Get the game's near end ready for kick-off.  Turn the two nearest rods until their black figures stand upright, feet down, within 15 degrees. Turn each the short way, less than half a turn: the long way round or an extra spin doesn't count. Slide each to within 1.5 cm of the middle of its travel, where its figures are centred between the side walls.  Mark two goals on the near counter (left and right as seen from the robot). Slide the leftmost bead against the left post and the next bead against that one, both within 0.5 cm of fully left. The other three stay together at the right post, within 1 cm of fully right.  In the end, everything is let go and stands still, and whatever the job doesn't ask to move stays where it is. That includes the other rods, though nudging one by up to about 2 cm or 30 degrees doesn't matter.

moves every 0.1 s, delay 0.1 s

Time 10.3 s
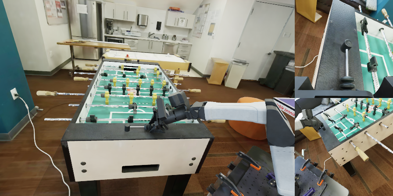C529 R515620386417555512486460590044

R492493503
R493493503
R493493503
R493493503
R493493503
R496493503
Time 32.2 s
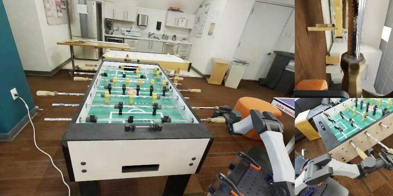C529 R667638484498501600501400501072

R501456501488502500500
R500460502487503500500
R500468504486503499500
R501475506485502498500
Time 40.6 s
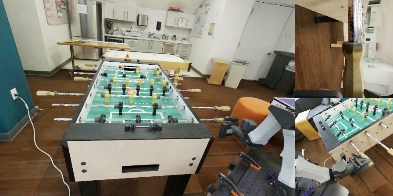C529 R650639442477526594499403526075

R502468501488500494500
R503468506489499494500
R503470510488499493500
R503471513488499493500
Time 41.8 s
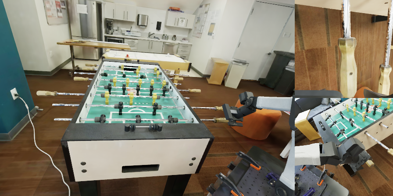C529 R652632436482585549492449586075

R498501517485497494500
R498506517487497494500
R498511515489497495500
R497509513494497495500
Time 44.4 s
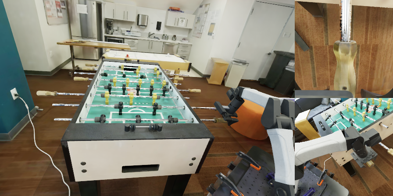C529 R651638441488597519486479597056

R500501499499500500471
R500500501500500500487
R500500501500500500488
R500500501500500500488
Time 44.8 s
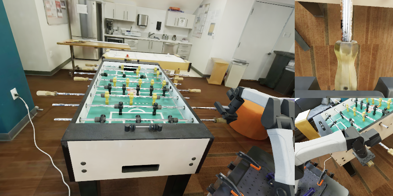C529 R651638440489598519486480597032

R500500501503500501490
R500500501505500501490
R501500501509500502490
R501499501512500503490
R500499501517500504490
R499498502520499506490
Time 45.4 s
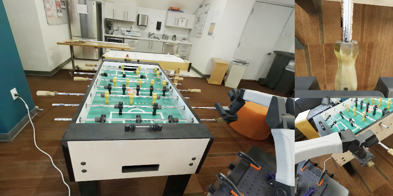C529 R652638441490595528486471595032

R499498501522498506490
R497497501522498507490
R495497500522497508490
R495496500522497508490
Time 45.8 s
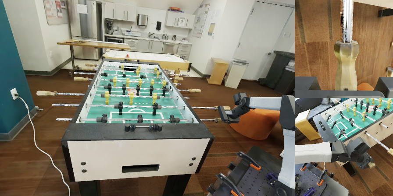C529 R654638442489585552488447584031

R493496499522496508490
R491496498522495509490
R488495497521494509490
R486495496521493510490
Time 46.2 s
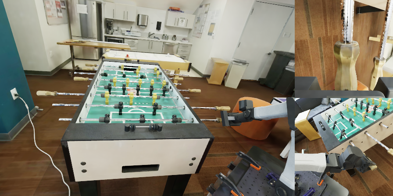C529 R657637444490568573490426567031

R485495495521492509490
R484495494520492509490
R486495493520492508490
R488495493520492507490
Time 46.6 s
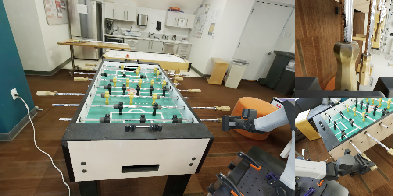C529 R657636445487545588494411545031

R490496492520492506490
R491496492519492505490
R492497492515493504490
R493497492512494503490
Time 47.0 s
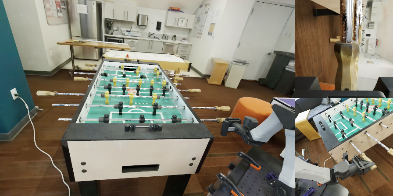C529 R656636445483520596497402520030

R493498492506494502490
R494498492502495502490
R495498492500495501490
R495498492500496501490
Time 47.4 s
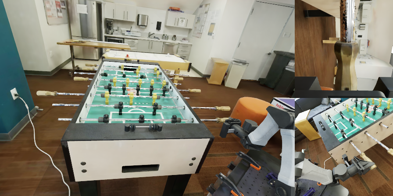C529 R655635445481512597498401512030

R495498492500496501490
R496498492500496501490
R496499492500496501490
R496498492500496501490
R496498492500496501534
R496498492500496501534
R498500493499497501525
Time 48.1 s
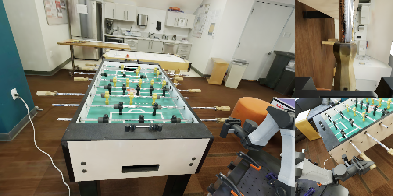C529 R654635445479511597498401511049

R501499496
R503495498
R502494499
R502495500
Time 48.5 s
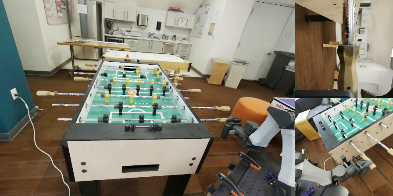C529 R654635443476512596498401512064

R502499500
R502501500
R503496496496502500511
R503490492493502499511
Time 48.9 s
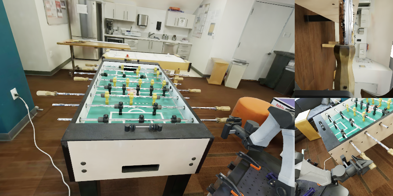C529 R654635443476513596499401513066

R504478488491501498506
R505470487491501497500
R506471485489501495500
R506475484487500494500
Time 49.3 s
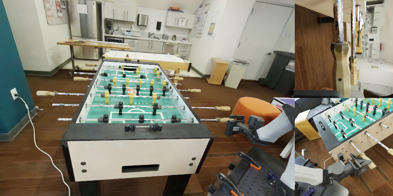C529 R654631438476529593500405530075

R507476485486500494500
R510469491488500493500
R511460498492499493500
R512459501494499493500
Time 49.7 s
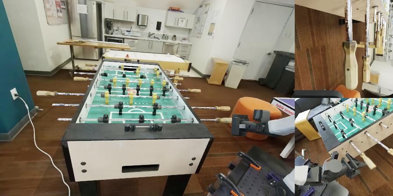C529 R655630428476553581497416554075

R510468505499500494500
R507477509503500494500
R504486509504500495500
R504490508503500496500
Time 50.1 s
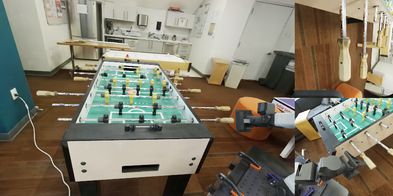C529 R657623426477558578494419559075

R503489509503500497500
R503489509503500497500
R503490508503500498500
R502495505
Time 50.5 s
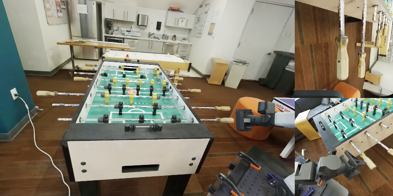C529 R658621427479557579493418557075

R501500503
R500501502
R500502502
R500503501
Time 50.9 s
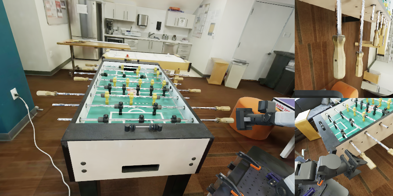C529 R658620428479556580492418556075

R500503501
R500503501
R500503500
R500502500
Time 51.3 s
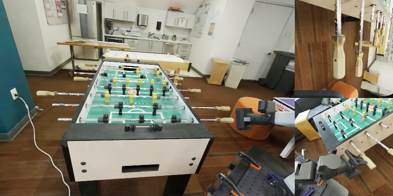C529 R658620428479556580492418556075

hold
hold
hold
hold
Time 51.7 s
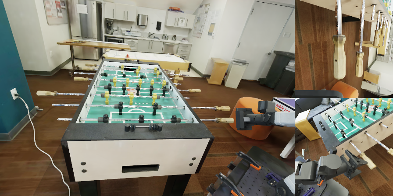C529 R658621428479557580492418556075

hold
hold
hold
hold
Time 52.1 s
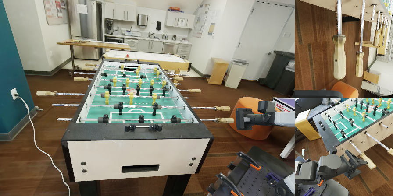C529 R658621428479557580492418556075

hold
hold
hold
hold
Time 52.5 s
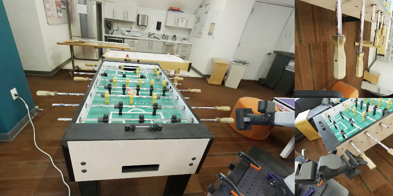C529 R658621428479557580492418556075

done
